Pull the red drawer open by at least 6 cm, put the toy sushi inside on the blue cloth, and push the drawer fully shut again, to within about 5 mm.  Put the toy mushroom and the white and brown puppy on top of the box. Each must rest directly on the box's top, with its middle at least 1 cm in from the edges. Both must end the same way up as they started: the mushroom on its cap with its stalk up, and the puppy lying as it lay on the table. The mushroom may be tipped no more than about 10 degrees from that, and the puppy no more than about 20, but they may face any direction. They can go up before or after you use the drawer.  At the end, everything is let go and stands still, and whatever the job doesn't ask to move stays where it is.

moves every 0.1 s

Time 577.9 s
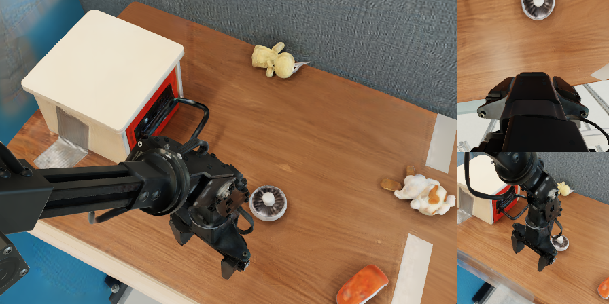C557 R493645312497600504423495563056

R510498511
R518497521499500499500
R516498519
R515501518
R518502522
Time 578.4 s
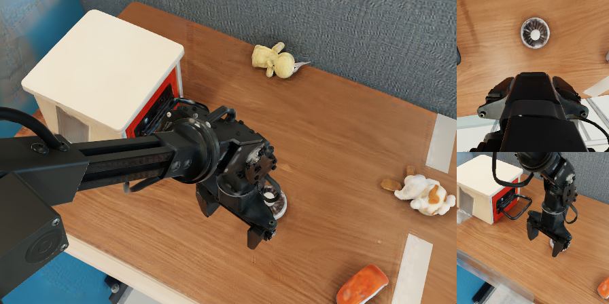C557 R502642321500600506423496563056

R519503523499499499500
R513503516
R509505512
R508507511
R506508509
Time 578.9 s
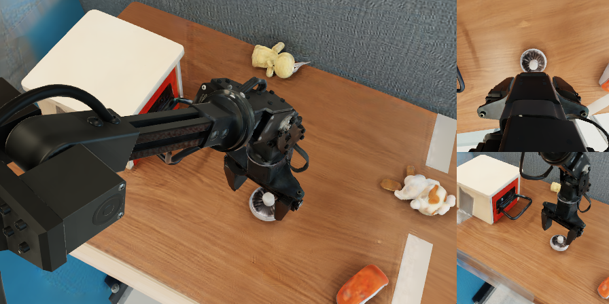C557 R508643329501600506422497563056

R504507507499500500500
R503507506
R503506506
R503505506
R503505506
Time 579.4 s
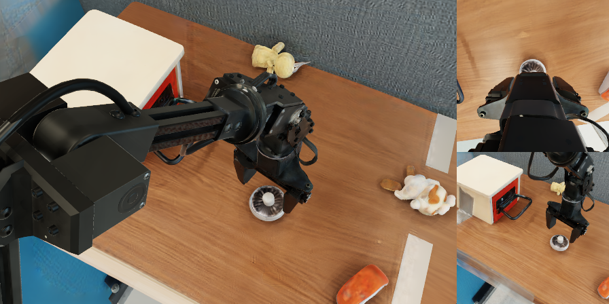C557 R511644332501600506422497563056

R503505506
R500505503
R498503501
R498503500
R498503500
R498503500
R498503500
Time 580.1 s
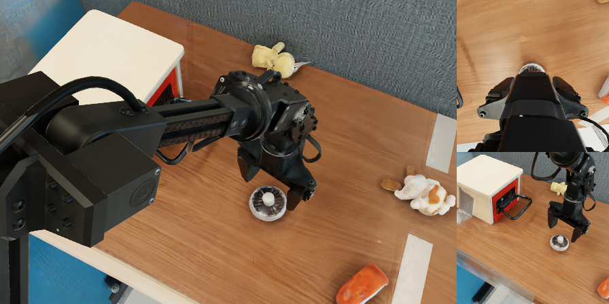C557 R512645333501600506422497563056

R498502501
hold
hold
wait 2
R499508499
R499515498
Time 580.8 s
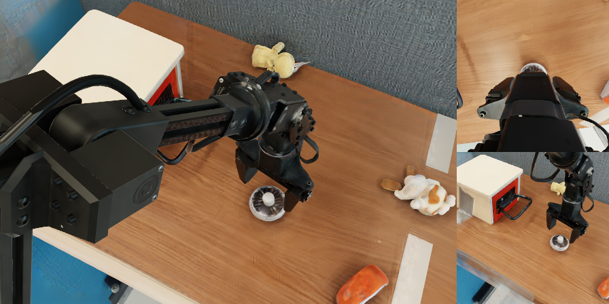C557 R512647333500600505422497563056

R498517497
R498510498
R498509498
R499510499
R498511499
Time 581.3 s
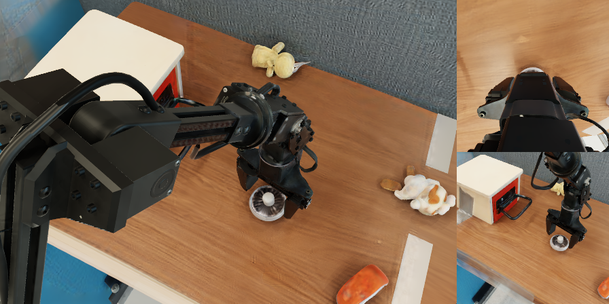C557 R512652333501600505422498563056

R498510499
R498509499
R498510498
R498508498
R498505499
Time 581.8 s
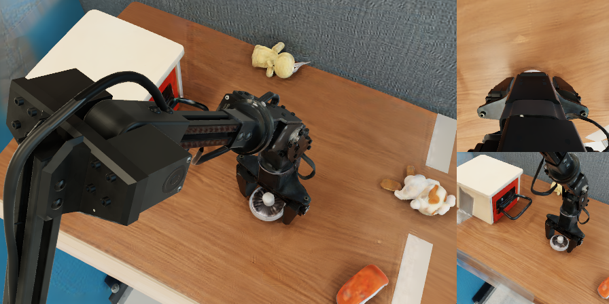C557 R512655333501600504422498563056

R498503499
R498502500
R498502499
R499502499
hold
hold
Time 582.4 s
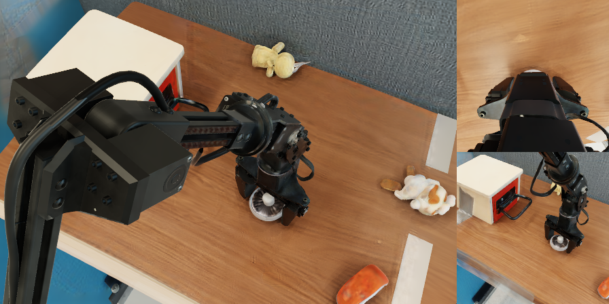C557 R512656333501600504422498563056

hold
R500500500500500499460
R500500500500500499460
R499500500500500500460
R499500500500500500460
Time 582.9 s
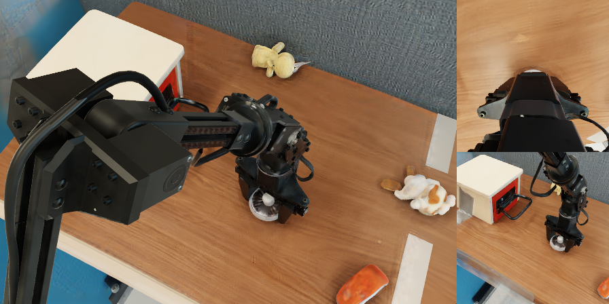C557 R512656333501600505422498563046

R499500500500500500460
R499483501
R497465502
R492452506500495500490
R490444510501491498490
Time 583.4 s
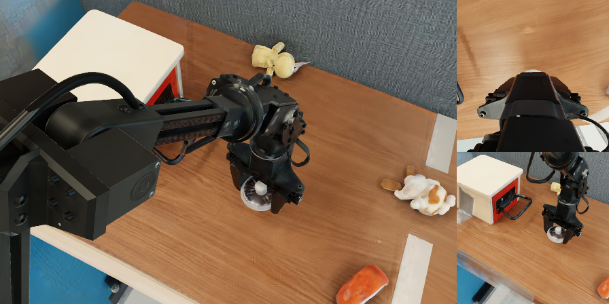C557 R508645333498600502421497561046

R480450517502488498490
R472455524503486498490
R468471524501486498490
R470481524502488498490
R470487522501490499490
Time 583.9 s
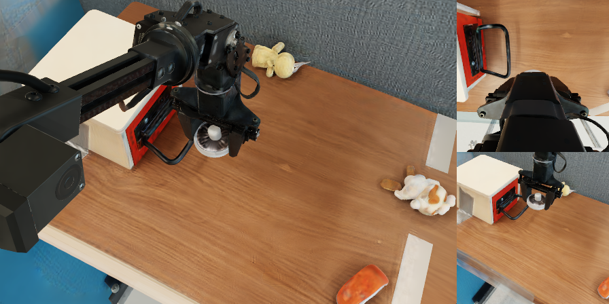C557 R494631342499600503410498543046

R470488521501491499490
R469489521501490499490
R469490521500491500490
R469490522501491500490
R469491522501490499490
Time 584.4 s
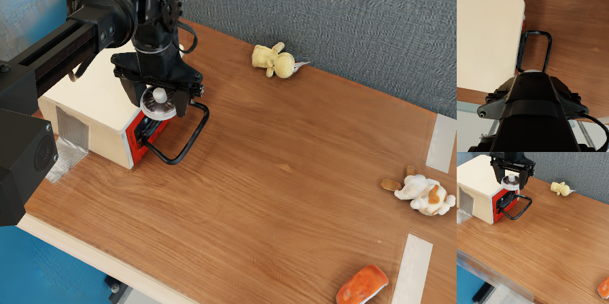C557 R478626351499600505404497528046

R469491521500491499490
R468492521500491500490
R468493520500490500490
R469493520500491499490
R468495520500491499490
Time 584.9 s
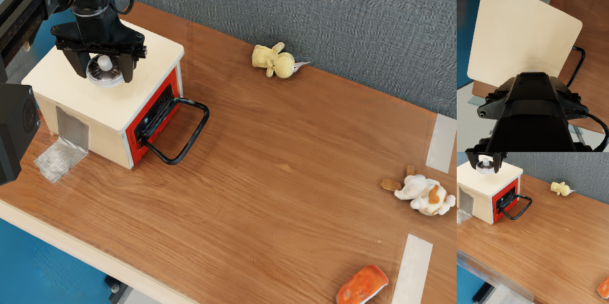C557 R462623360498600505401498513046

R470496520500491500490
R474496517500492500490
R480497513500495500490
R488504508
R493509505
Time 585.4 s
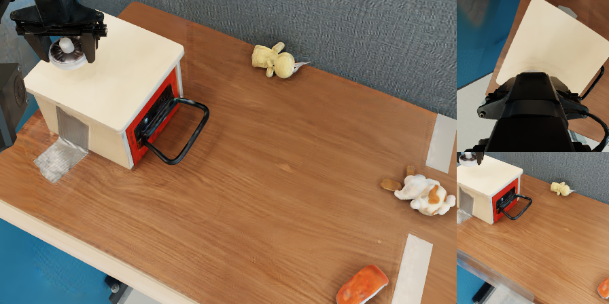C557 R451624366497600503400497503046

R496510505500499499490
R497508504
R497506503
R497506503
R497506503
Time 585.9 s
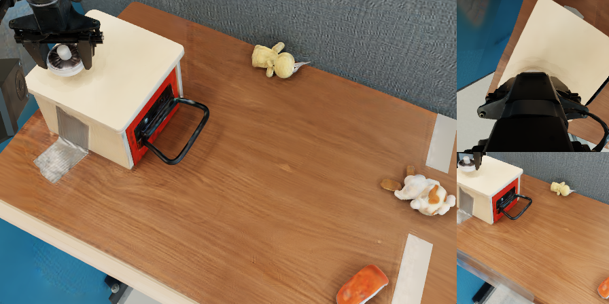C557 R449628367498600503400498502046

R498506503
R499504503
R500501503
R500499502
R501499501
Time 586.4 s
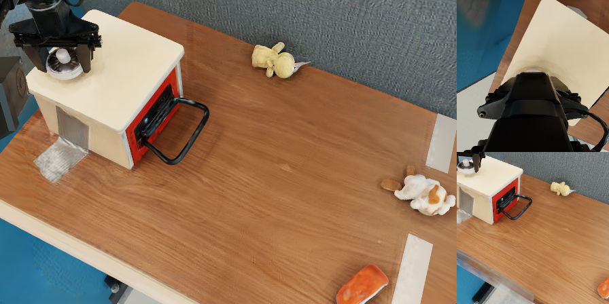C557 R448629368498600503400498502046

R501499502
R501498502
hold
R500499500500500500514
R500499500500500500511
R500499501501500500509
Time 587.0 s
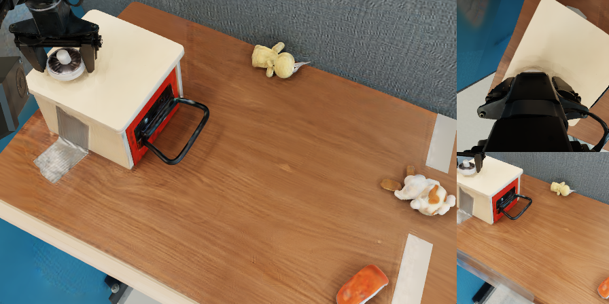C557 R448629368498600503400498502055

hold
hold
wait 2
R502482499
R504464498
R517469495500498500500
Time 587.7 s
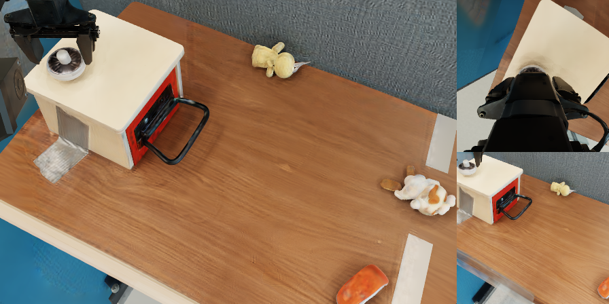C557 R449624367498600503400498501055

R529478492502496500500
R534487488500496500500
R539494486499496500500
R538501485498495500500
R538503485499496499500
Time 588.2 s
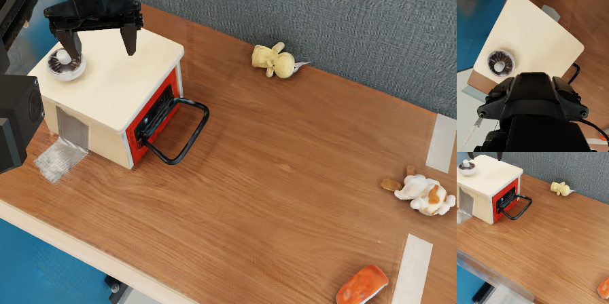C557 R464619363498600503400499490055

R526501489
R526500490500497500500
R531502488500494500500
R537504485500495500500
R527502489
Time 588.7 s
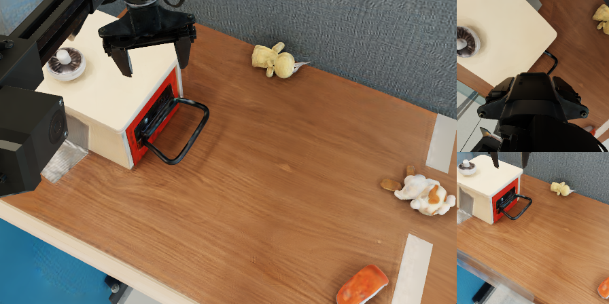C557 R478620359499600503402500483055

R525503490500498500500
R530505488500494500500
R535507486500495500500
R526506489
R525508489499498501500
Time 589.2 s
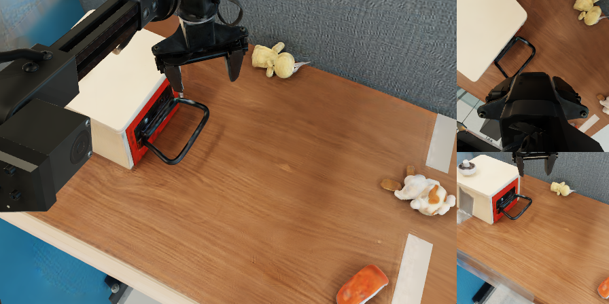C557 R492621355501600505403502475055

R529510488499494500500
R533511487500494500500
R524509489
R524510489499498501500
R529512489500494500500
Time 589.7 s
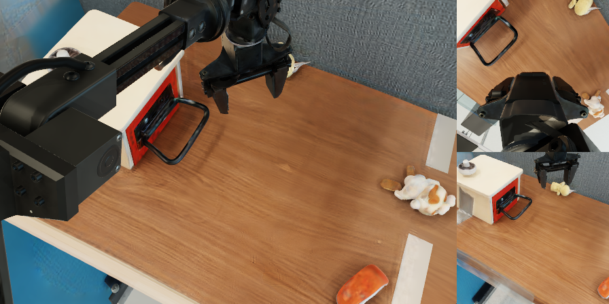C557 R504625350501600504407503465055

R534514488500495500500
R525509491
R525508491500498501500
R530510491501494500500
R534513489501495500500
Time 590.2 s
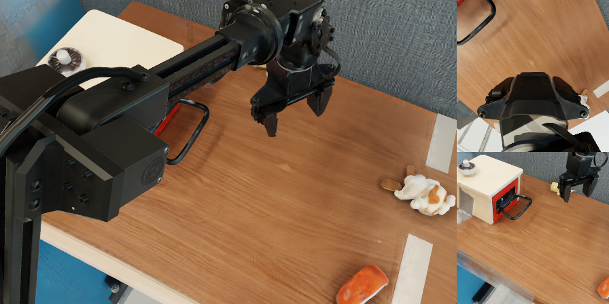C557 R518630346502600503411503455055

R524508490
R524508490500498501500
R529510491501494500500
R532514489501494501500
R524510489
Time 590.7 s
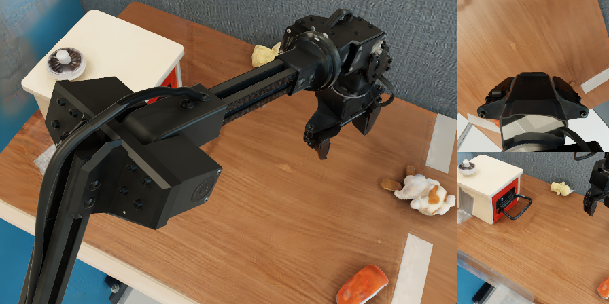C557 R531635342502600503414504449055

R524509490500498501500
R528510491500495500500
R529512489500496501500
R523510488500497501500
R518508490
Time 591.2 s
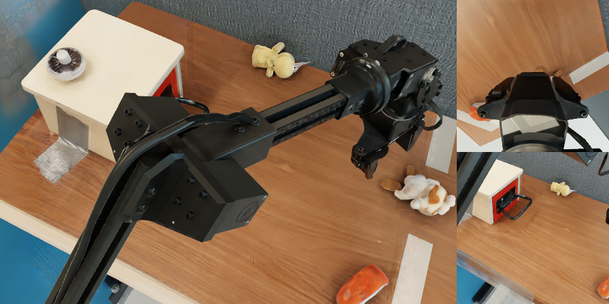C557 R544639339504600504418506443055

R515506493501498501500
R513506494500497502500
R510506494
R509505494500499501500
R507504496
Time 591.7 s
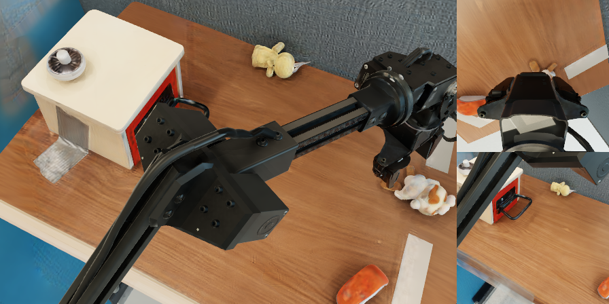C557 R549641337505600504420506440055

R507503496501499501500
R507503496501498502500
R507503495
R505503496
R502502497
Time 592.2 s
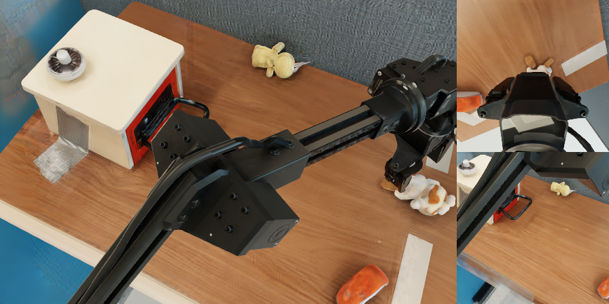C557 R552642336504600505421506439055

R500501498
R500501498
R500501498
hold
hold
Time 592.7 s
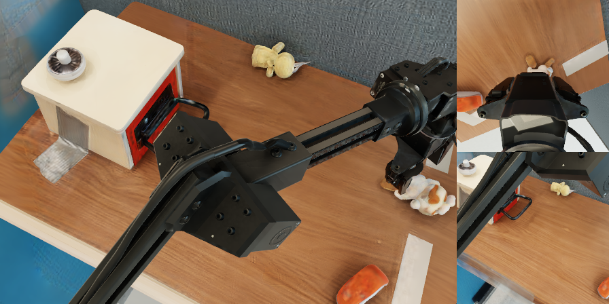C557 R552642336503600505421506439055

hold
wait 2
R508505497
R518512493
R517519492499500501500
R512521493
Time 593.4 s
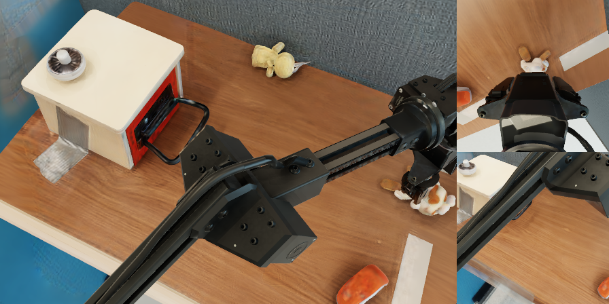C557 R558646334503600505421505438055

R507518497
R504510499
R502508500
R501508500
R501509500
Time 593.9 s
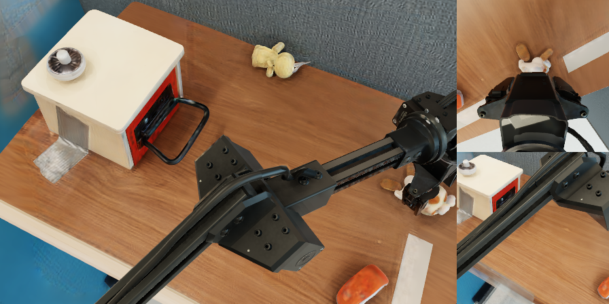C557 R559652334501600504421503438055

R501509499
R501509500
R501508501500500500500
R501508500
R501505500
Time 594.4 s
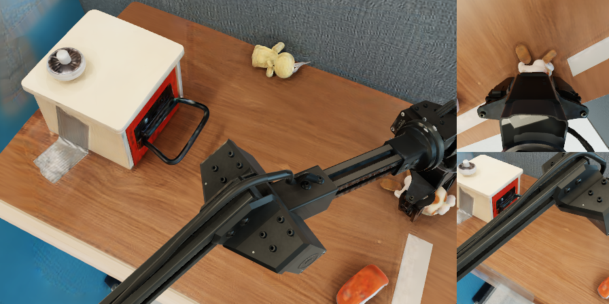C557 R559655333500600503421502438055

R501502500
hold
R502500501
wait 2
R501500500500500499460
R501500500500500500460
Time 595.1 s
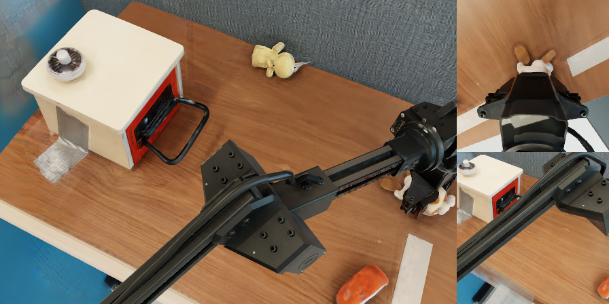C557 R559656334501600503421503438041

R500499500500500500460
R499500500500500500461
R499500500499500500461
R500499501500500500461
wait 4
R497483501
R494466503
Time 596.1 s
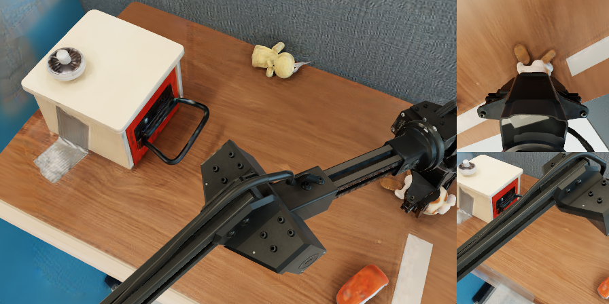C557 R559654334500600503421502438040

R484454508500506500490
R476449513500512499490
R471462513500512499490
R467475518500509499490
R466483518499509500490
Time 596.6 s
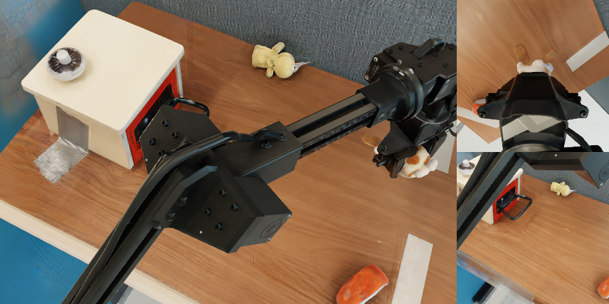C557 R547636337499600503410501457040

R466487517500509499490
R466490517500509498490
R465491516499509499490
R477494511499504499490
R478494511500504499490
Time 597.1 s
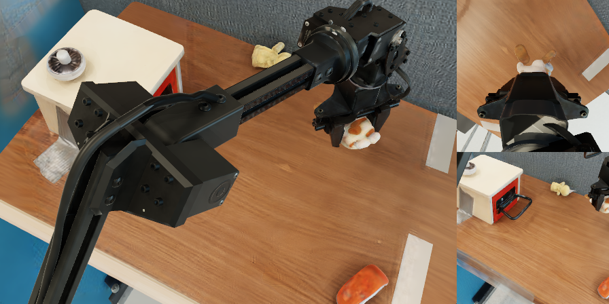C557 R532633344500600503404501471040

R472495513500509499490
R467493515500510499490
R476494513500504499490
R477494512500503499490
R471495513500509499490
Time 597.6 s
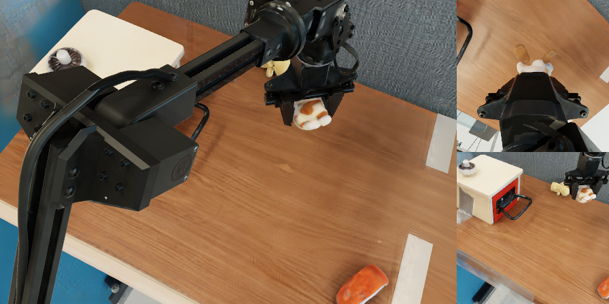C557 R520631349500600503401500488040

R466493515500510499490
R477495511500504499490
R476495511500503499490
R471495512499508499490
R466493515499509499490
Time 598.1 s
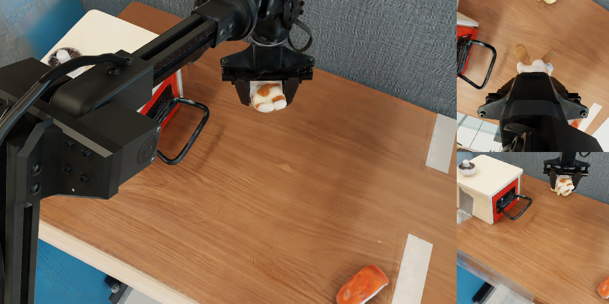C557 R508628355502600504400501505040

R476495511500504499490
R475496510499504499490
R470495511499509499490
R465494513499509500490
R476495509500503500490
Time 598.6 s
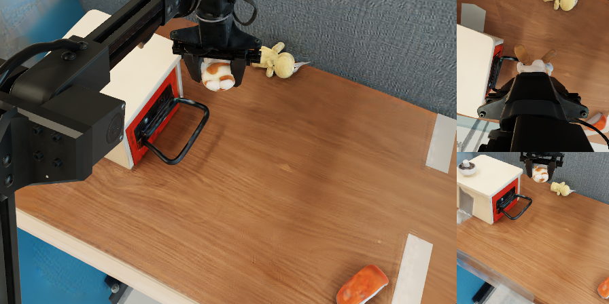C557 R494626361502600503402501518040

R475495510500504499490
R471493512500509499490
R466492514499509500490
R476494511500504499490
R476497511500504499490
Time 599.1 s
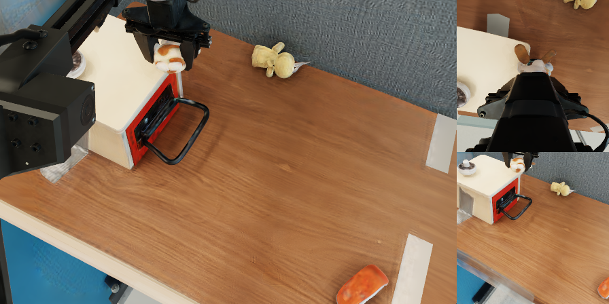C557 R481624365502600503405501531040

R473496513500508499490
R472496513500507499490
R475499511500504499490
R483507507
R491511504499501499490
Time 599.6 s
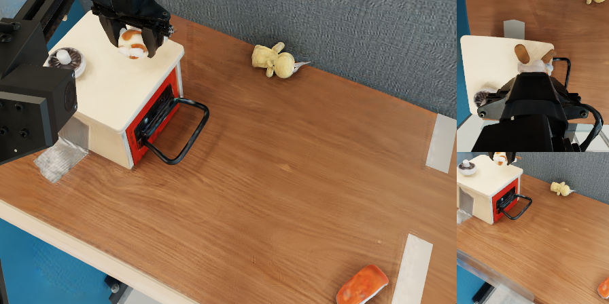C557 R471623369502600503409501542040

R494512502
R495511502
R495509502
R495509501
R495509501
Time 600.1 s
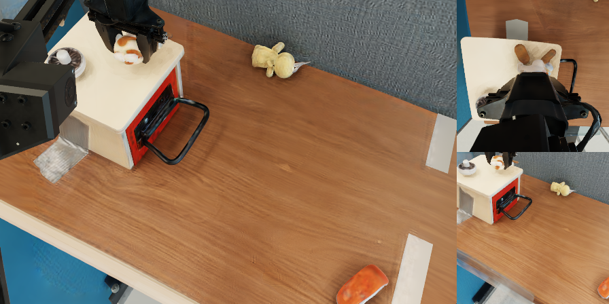C557 R469626371502600503409501542040

R495509501
R496508501
R497506500
R498504500
R499502500
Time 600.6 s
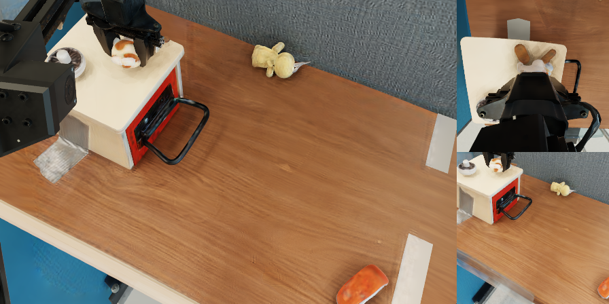C557 R469628371502600503409501542040

R499502500
R499502500
R499502500
R499502500
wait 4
R500500500500501500517
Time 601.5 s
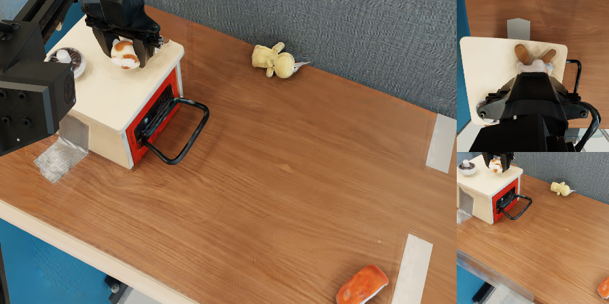C557 R468629371503600502409502542041

R500500500500501500517
R500500500500500500514
hold
hold
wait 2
R502483498
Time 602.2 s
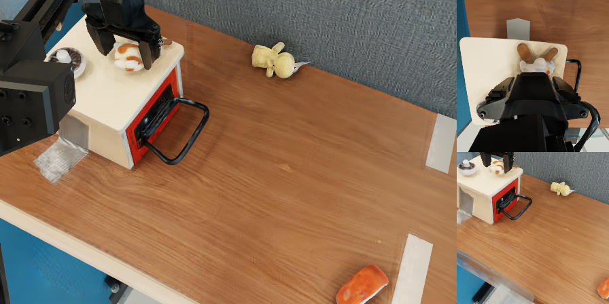C557 R468629371503600502410502543055

R504465496
R514469487501501502500
R524476483505502503500
R528484478503502503500
R531494475502503503500
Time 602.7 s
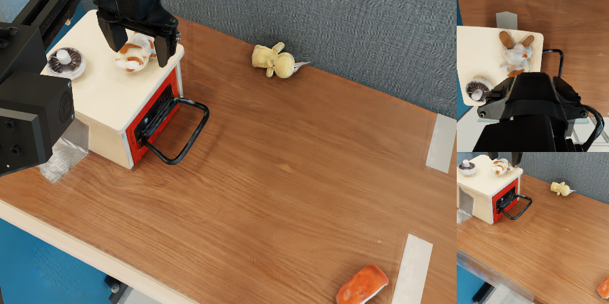C557 R475620363501600502410500543055

R529499475504503504500
R529501474503504504500
R520499483502503502500
R515510488503503503500
R513522488503502504500
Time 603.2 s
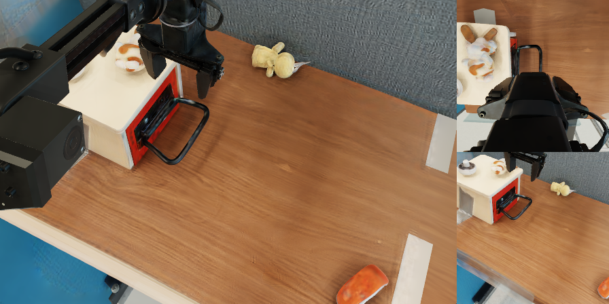C557 R485624355496600506411493545055

R514526486502502504500
R509529492502503504500
R504532497502503504500
R499532499500502504500
R498525499500501503500
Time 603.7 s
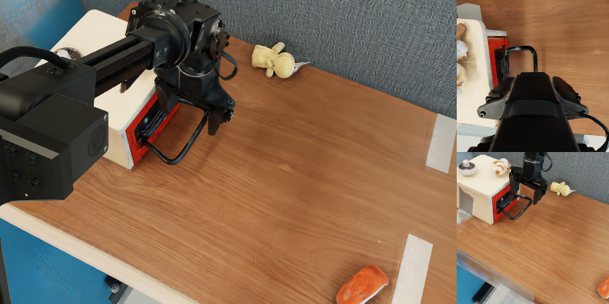C557 R488638353491599510413487547055

R499518499
R500516499
R500515500
R499512500
R499509500
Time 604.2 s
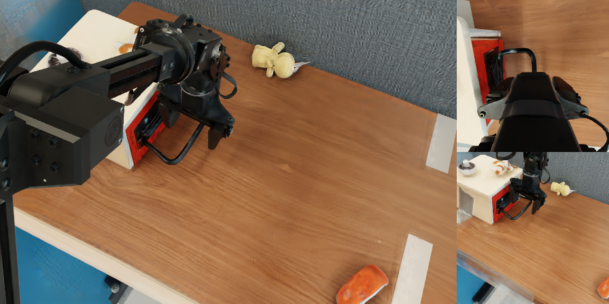C557 R488645354491599510413487548055

R499508500
R500507500
R500508500
R500508500
R499505500
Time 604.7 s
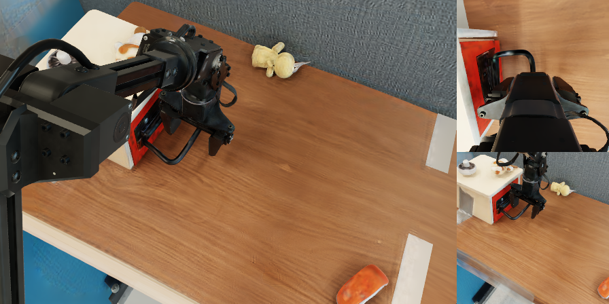C557 R488649354491599510413487548055

hold
hold
hold
hold
hold
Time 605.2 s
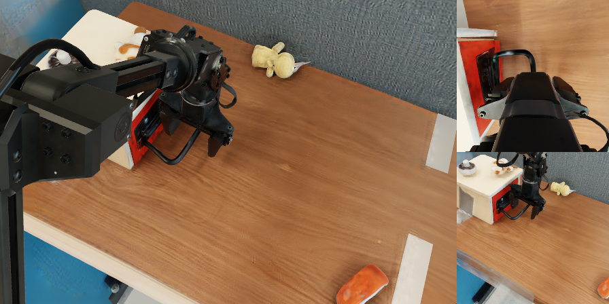C557 R487649354490599510413486548055

hold
R500500500500500500460
R500500499500500500460
R501500500500500500460
R500500500500500500477
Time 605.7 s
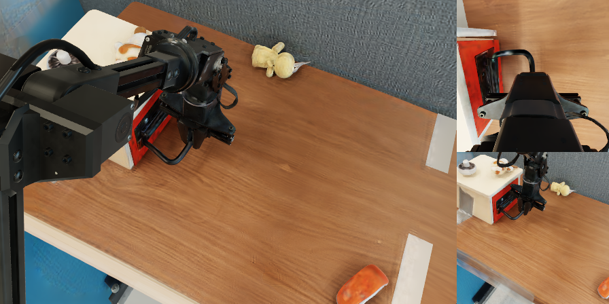C557 R488649353490599510412486546007

R499500500500501500493
R500500500500502500494
R501499500500502500494
R510500495
R520500489
R528499484
R537499478
